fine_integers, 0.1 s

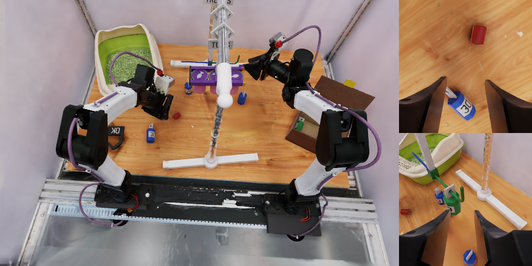R 454 -122 245, 60 80 -4, 80 -60 -3, 31. L 317 201 80, 38 -35 -86, -51 -85 12, 54. Camera -193 27 921, 46 2 -89, 6 -100 1
45445,-12179,24503,-17158,-8181,-16165,3082,31696,20144,8006,27167,-7024,6915,5357

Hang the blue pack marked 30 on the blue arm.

45444,-12179,24503,-17159,-8181,-16164,3023,27038,22402,7233,29624,-2329,3330,5374
